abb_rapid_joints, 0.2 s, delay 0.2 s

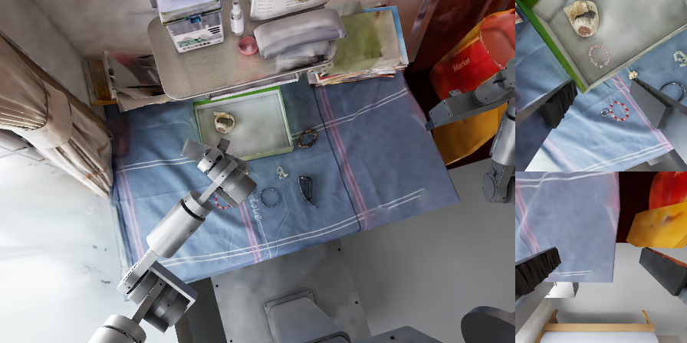R joints 121 -60 -71 -103 9 140 -9, 415 -528 201, 0 -1 -100, 3 -100 1, 96. L joints 47 102 -47 -63 -6 99 -20, 499 92 130, 23 -5 -97, -60 -80 -10, 64. Camera 225 65 1198, 19 -6 -98, -27 -96 0
T_ROB_R: MoveAbsJ [121.0,-60.5,-71.1,-102.9,9.2,140.5,-8.9], vmax, fine, tool0;
T_ROB_R: g_MoveTo 95.8;
T_ROB_L: MoveAbsJ [47.1,102.1,-47.4,-62.7,-6.4,99.0,-20.5], vmax, fine, tool0;
T_ROB_L: g_MoveTo 63.8;

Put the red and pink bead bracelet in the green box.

T_ROB_L: MoveAbsJ [54.8,100.6,-47.9,-62.8,-11.6,101.4,-0.4], vmax, fine, tool0;
T_ROB_L: g_MoveTo 62.0;
